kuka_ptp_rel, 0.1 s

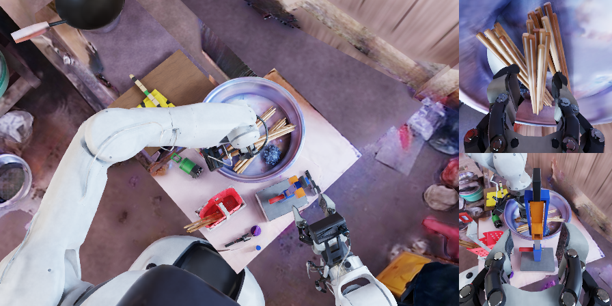R joints -85 -56 93 -131 -33 -27 52, 397 -113 324, 56 79 -26, 82 -58 0, 62. L joints -6 -75 31 -64 160 -9 52, 497 101 78, 6 -6 -100, 57 82 -1, 42. Camera 236 -1 1176, 19 12 -97, 51 -86 0

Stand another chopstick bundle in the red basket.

R: GRIP(62.5)
L: PTP_REL {A1 0.02, A2 -0.11, A3 0.56, A4 0.07, A5 -0.40, A6 -0.03, A7 -0.81}
L: GRIP(41.9)
